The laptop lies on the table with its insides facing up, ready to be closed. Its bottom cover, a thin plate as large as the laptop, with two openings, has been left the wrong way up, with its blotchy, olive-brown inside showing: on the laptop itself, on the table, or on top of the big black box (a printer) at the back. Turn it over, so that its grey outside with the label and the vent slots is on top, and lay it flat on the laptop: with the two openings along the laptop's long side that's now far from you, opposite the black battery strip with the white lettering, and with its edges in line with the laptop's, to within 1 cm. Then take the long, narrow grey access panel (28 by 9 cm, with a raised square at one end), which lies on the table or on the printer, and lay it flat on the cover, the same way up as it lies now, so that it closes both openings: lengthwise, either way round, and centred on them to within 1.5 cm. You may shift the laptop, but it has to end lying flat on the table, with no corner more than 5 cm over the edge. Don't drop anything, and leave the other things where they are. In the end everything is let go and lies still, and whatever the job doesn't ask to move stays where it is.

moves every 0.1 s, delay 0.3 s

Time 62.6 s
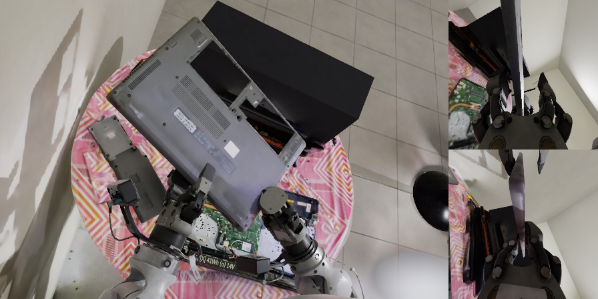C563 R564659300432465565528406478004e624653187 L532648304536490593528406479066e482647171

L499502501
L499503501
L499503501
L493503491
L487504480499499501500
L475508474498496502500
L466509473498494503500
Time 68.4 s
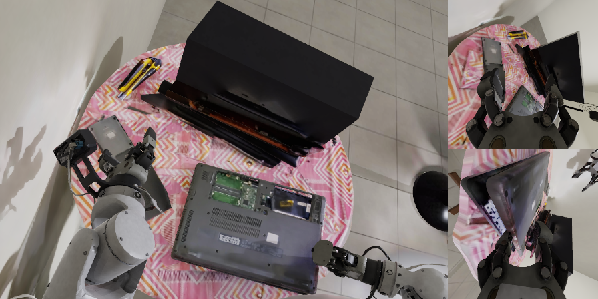C563 R612703277418547532457412519042e669627192 L501672322504552586561431539088e474655194

R504505495497499493500e514484512 L507521516484503505500
R511500494e515480511 L507518515484505504500
R520502488 L504514514485506504500
R526501488 L504514512485507504500e502494540
R527500497498500501500 L502515512485508504500
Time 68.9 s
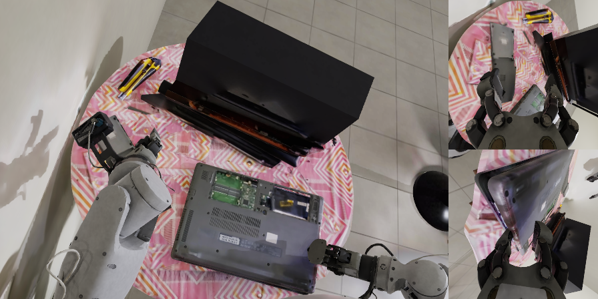C563 R613707276428563528442422524042e675620197 L504687327500575566568452555088e479658212

R527500505498500503500e509493514 L500516511485508503500
R520500520499500504500e511499526 L493519510484507503500e500488537
R513502527498500504500 L490521509484507503500e506488534
R505501520 L495512507491503501500
R504501518499500502500 L493510506493502501500
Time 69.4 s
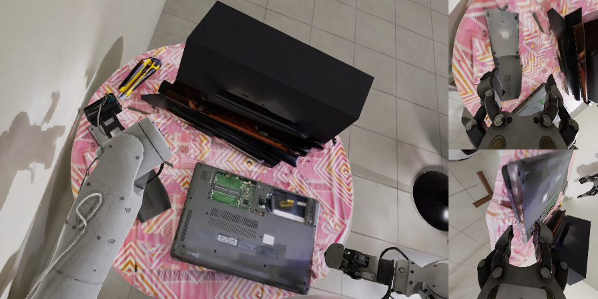C563 R624706276425561527445421526042e678615200 L504696331504591540577472557088e478654231

R502502516498500503500 L493514503491502501500
R503502518 L492514503491502501500
R502502513500500501500 L497509503494502500500
R500503509 L498506503495501500500
R499504506 L498506502496501500500
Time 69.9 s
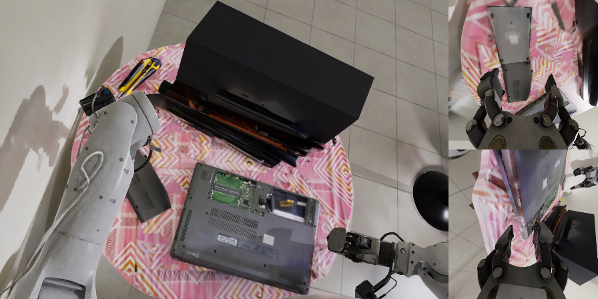C563 R626707285422557525449419529042e680619209 L499705333504598522581484557088e479650242

R499504505499500501500 L498505502497501500500
R499504503 L498504502498501500500
R500503504 L499503503498501500500
R499503503 L499503502498501500500
R499503503500500501500 L499503502498501500500
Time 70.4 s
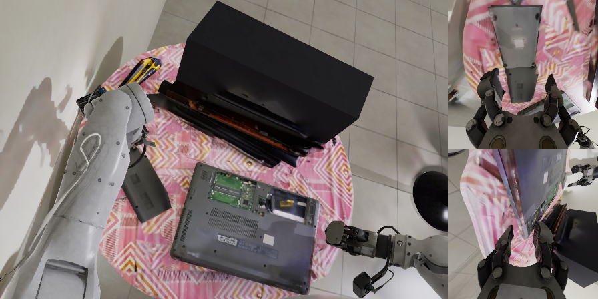C563 R626708289421556525450418529042e679622213 L497709333504599513581489557088e479647247

R499503502 L499502502
R500502501 L501500502
L502499502
L502498502
L502498502
